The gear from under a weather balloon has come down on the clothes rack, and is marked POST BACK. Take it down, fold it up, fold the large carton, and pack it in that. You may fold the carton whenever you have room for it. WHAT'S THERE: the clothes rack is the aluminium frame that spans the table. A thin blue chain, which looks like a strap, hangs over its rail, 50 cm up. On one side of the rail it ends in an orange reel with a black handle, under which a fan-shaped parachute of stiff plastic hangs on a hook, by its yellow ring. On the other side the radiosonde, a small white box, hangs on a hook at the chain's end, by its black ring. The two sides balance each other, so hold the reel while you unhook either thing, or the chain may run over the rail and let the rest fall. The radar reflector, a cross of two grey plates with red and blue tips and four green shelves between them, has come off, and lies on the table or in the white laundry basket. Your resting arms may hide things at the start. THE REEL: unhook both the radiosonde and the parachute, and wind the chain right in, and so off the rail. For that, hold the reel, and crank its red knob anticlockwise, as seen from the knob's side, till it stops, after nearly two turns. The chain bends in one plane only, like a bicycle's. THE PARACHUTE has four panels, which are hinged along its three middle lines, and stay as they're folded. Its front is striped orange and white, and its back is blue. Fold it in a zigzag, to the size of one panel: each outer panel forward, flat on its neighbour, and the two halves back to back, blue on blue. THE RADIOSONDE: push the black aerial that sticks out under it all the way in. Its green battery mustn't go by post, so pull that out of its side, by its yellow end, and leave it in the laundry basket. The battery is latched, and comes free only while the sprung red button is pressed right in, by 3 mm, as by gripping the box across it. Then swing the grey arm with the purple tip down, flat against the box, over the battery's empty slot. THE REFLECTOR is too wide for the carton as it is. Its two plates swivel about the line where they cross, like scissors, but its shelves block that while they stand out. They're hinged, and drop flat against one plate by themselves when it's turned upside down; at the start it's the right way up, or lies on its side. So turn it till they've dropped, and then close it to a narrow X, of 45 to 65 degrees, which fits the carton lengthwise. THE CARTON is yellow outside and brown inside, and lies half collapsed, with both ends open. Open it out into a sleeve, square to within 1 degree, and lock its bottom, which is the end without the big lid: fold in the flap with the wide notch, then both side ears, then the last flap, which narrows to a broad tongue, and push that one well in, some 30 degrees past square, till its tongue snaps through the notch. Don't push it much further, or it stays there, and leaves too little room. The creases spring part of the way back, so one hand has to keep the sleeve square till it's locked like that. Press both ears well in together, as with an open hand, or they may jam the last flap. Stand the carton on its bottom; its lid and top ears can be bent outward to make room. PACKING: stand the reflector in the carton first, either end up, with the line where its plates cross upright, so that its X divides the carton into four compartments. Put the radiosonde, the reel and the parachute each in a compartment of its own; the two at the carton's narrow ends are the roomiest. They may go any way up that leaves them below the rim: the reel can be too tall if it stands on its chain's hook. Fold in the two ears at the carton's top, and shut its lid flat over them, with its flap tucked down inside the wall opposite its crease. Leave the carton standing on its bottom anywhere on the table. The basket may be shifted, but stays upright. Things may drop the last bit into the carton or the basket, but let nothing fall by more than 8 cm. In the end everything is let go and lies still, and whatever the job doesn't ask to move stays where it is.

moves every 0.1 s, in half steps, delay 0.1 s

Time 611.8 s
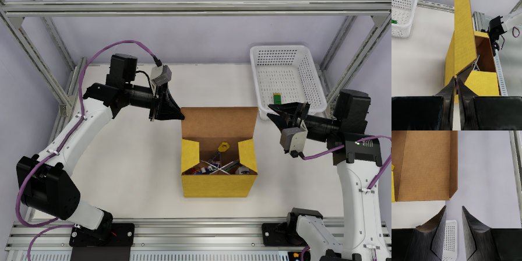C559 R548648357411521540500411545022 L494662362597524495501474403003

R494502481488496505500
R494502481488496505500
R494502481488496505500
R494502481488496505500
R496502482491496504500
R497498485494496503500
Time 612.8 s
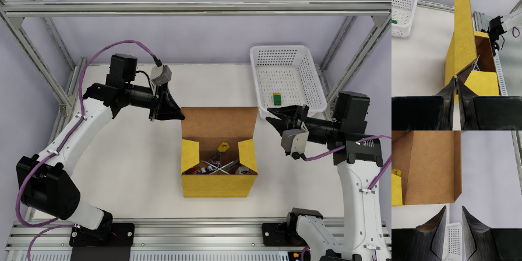C559 R547649355409521537500413549022 L494662362597524495501474403003

hold
R503496499
R503496499
hold
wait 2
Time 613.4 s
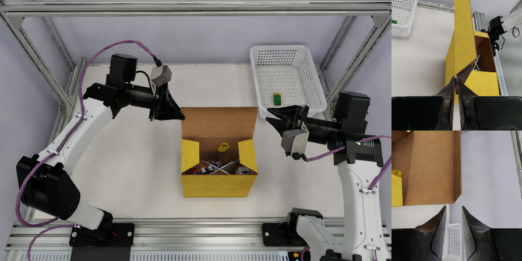C559 R546649354409521537500413549022 L494662362597524495501474403003

hold
hold
hold
hold
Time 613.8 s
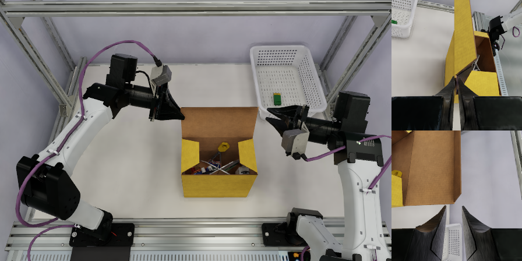C559 R547649354409521536500413549022 L494662362597524495501474403003

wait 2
R491506478494504503478
R483512455485508508478
R465524441473516513487
R450536436464522517500
